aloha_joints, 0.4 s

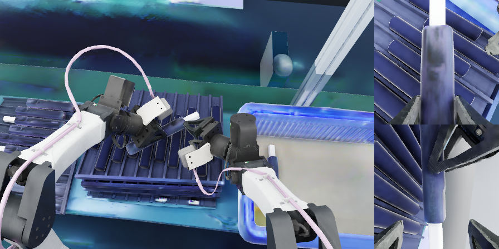R joints 13 93 43 15 -38 -103, 370 -35 292, 48 75 -45, 40 27 88, 61. L joints -13 102 67 -29 32 30, 378 52 271, 25 -60 -76, -80 -57 18, 30. Camera 8 -46 1051, 46 3 -89, 10 -100 2
[-0.229, 1.785, 1.178, -0.505, 0.551, 0.526, 0.34, 0.231, 1.624, 0.748, 0.260, -0.669, -1.799, 0.68]

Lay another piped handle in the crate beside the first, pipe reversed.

[-0.229, 1.785, 1.178, -0.505, 0.551, 0.525, 0.00, 0.287, 1.745, 0.807, 0.337, -0.619, -1.765, 0.69]
